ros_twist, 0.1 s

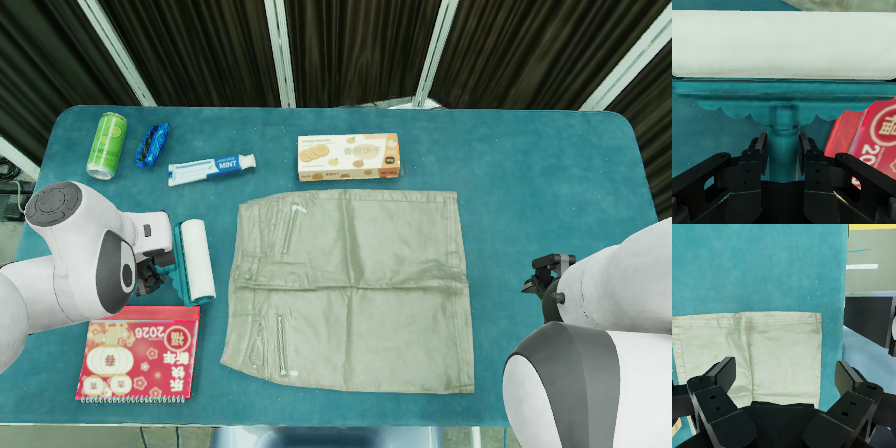R 333 -260 322, 1 -1 -100, -100 3 -1, 85. L 443 348 65, 0 -1 -100, -95 -31 0, 26. Camera 242 -4 885, 36 1 -93, 5 -100 1

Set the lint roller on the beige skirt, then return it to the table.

right_twist: {linear: {x: 0.000, y: 0.000, z: 0.000}, angular: {x: 0.00, y: 0.00, z: 0.00}}
right_gripper: {position: 0.085}
left_twist: {linear: {x: -0.013, y: -0.151, z: 0.021}, angular: {x: 0.00, y: 0.00, z: 0.00}}
left_gripper: {position: 0.000}
